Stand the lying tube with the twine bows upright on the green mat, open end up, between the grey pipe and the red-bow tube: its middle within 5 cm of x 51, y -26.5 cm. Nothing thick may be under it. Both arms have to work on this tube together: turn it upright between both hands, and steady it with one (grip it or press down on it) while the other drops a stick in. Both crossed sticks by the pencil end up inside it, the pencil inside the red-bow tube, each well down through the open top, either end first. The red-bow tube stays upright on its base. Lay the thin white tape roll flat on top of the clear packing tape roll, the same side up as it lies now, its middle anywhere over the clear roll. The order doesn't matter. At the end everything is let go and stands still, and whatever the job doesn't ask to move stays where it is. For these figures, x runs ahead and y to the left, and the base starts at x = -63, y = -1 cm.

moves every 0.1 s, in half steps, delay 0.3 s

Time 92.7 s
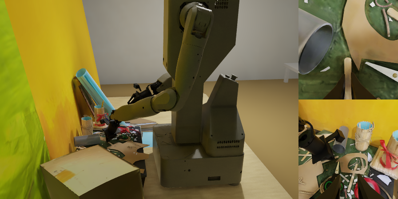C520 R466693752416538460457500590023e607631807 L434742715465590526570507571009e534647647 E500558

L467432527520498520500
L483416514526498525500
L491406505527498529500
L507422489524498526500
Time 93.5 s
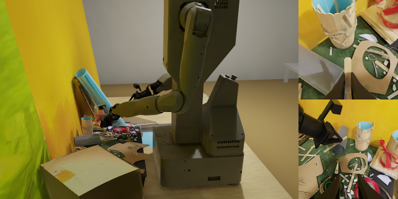C520 R466693752416538460457500590023e607631807 L424718722442567547567506574009e542648641 E500558

L493426509526498527500
L485434513526498527500e523510514
L466444521526496525500e503512534
L455452534524496522500
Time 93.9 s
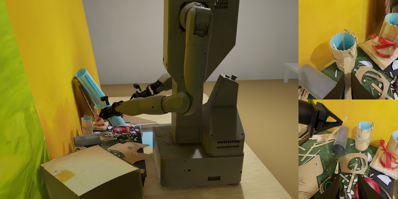C520 R466693752416538460457500590023e607631807 L422699724430544556564505577009e549648637 E500558

L449472551520500520500
L437478550518500520500
L431484544517498516500
L438490542515498513500
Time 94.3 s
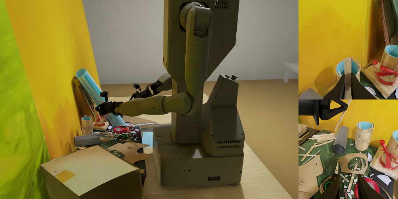C520 R466693752416538460457500590023e607631807 L415689727422521559561503579009e549649642 E500558

L446494541513500513500
L455496534509500511500
L461496524507500509500
L470498519507500507500
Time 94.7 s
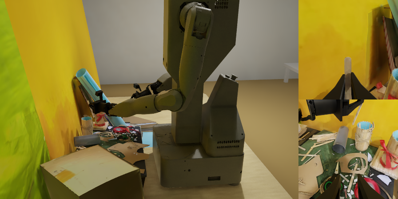C520 R466693752416538460457500590023e607631807 L404687736420506560560501580009e539649654 E500558

L476500516506500505500
L481500512504500502500
L483496510504500502500
L483496506504500504500
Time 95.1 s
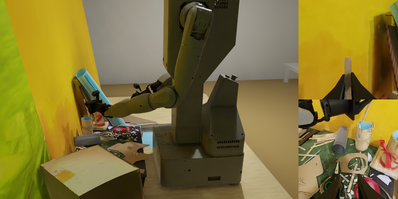C520 R466693752416538460457500590023e607631807 L397687741420498560560501580009e531648661 E500558

L483496506504500504500
L483498506504498502500
L483498506504498502500
L489498505
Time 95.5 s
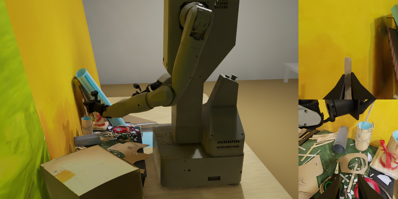C520 R466693752416538460457500590023e607631807 L395687743420495560560501580009e528647665 E500558

L494498501
L496498498
hold
hold
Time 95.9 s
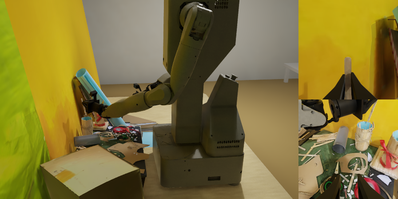C520 R466693752416538460457500590023e607631807 L393687744420493560560500580009e526646668 E500558

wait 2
L502520496
L505536492
L507550489
L507552491
L507552491
L505550492
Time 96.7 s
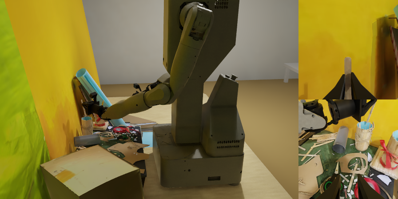C520 R466693752416538460457500590023e607631807 L393690743420492560560500580009e525646669 E500558

L505546492
L505544494
L502526498
L500510500
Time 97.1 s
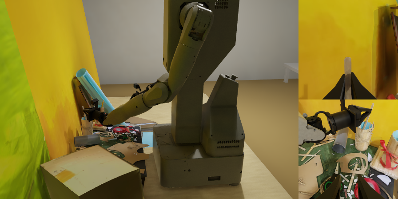C520 R466693752416538460457500590023e607631807 L394699740420493560560500580009e523645671 E500558

L500500502500500500516
L500498502500500500516
L500502502500500500511
L502504500
